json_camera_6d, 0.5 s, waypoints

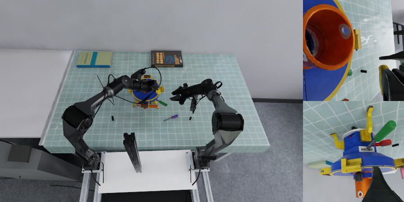R 130 -28 947, -74 19 64, -28 78 -56, 36. L 21 -73 908, 72 8 69, 68 -26 -69, 3. Camera 968, 2 -52 -85
{"right": {"position": [0.130, -0.028, 0.947], "rotation": [0.605, 0.600, 0.523, -0.282, 0.776, -0.564], "gripper": 0.036}, "left": {"position": [0.021, -0.073, 0.908], "rotation": [-0.127, -0.962, 0.242, 0.680, -0.262, -0.685], "gripper": 0.003}}

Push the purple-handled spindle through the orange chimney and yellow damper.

{"right": {"position": [0.187, 0.052, 1.006], "rotation": [0.730, 0.288, 0.619, 0.102, 0.851, -0.515], "gripper": 0.035}, "left": {"position": [0.021, -0.073, 0.908], "rotation": [-0.128, -0.962, 0.243, 0.679, -0.263, -0.685], "gripper": 0.000}}
